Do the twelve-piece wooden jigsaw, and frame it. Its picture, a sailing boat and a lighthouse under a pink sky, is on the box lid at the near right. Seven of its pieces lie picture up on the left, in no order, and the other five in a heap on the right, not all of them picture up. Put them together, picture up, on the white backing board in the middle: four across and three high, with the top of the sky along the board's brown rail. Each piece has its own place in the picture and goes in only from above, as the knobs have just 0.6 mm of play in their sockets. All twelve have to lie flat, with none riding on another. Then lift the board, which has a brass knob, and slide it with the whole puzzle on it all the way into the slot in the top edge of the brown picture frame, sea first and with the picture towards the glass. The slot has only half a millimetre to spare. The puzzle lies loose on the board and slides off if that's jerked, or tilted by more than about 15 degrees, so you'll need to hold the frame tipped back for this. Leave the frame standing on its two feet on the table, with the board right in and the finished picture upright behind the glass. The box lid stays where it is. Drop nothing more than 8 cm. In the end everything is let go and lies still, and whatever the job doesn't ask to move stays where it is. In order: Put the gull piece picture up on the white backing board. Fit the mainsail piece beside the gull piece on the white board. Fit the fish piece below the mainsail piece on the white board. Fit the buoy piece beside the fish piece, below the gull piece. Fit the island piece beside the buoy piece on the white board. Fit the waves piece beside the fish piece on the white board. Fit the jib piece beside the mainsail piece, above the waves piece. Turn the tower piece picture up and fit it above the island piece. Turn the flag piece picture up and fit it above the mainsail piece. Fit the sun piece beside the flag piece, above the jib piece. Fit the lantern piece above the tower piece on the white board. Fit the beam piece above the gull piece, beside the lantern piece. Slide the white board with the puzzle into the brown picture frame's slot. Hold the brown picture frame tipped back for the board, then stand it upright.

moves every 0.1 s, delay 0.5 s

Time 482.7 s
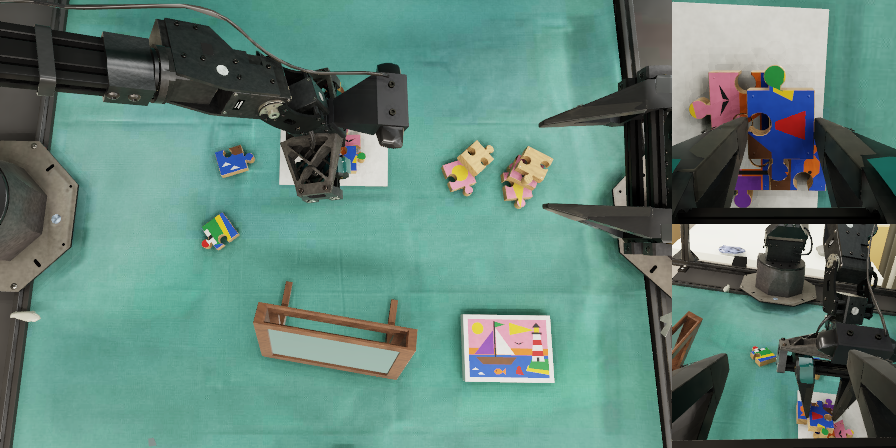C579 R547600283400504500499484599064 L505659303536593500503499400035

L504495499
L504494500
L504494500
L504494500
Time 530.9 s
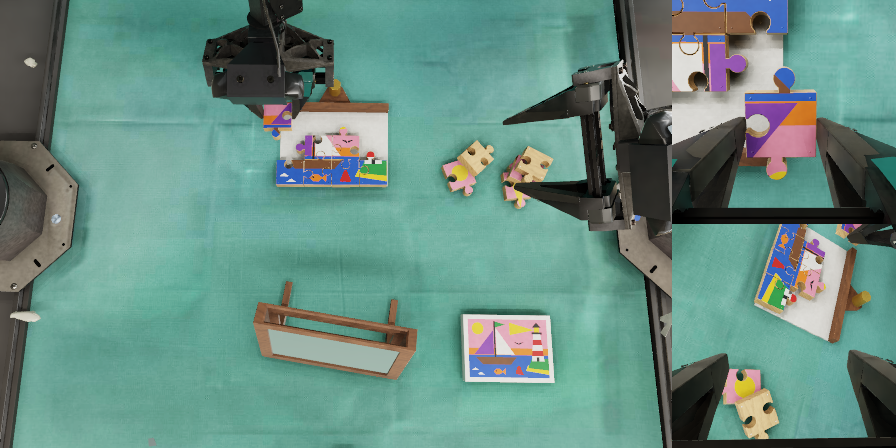C579 R548626294424564509471454584064 L484657315499592461400499500037

R500520511492492483500
R500511507494496490500
R500509507493496492500
R499509506493495493500
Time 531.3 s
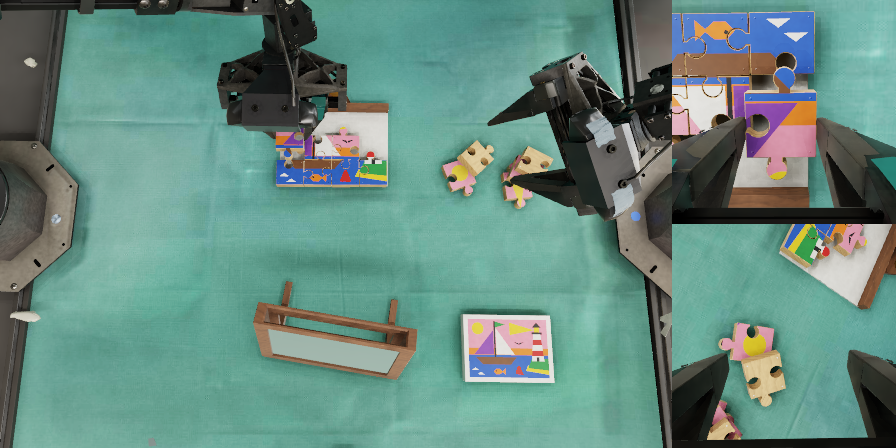C579 R549635298442581503454464581064 L487659311500592461400501501037

R500510507492496492500
R500505504494498495500
R499502504495498497500
R499503503495497498500
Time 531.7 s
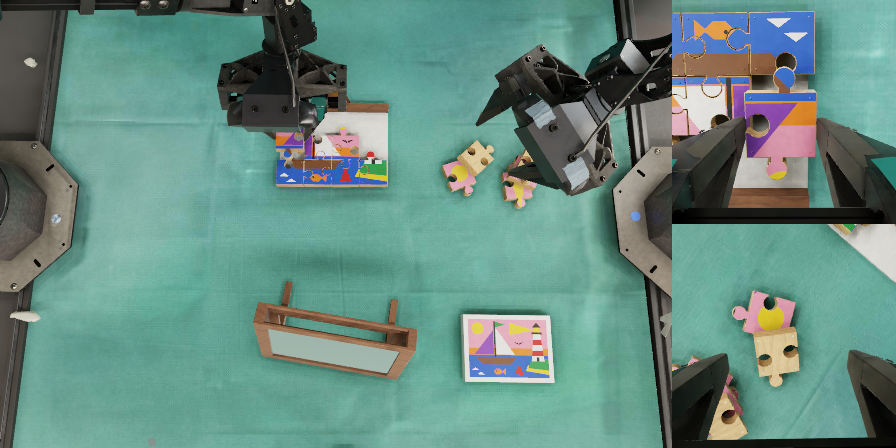C579 R549642300456590492442478579064 L487659311500592461400501500037

R500504504494497497500
R500503503494498497500
R500503503494498497500
R500502503495497498500
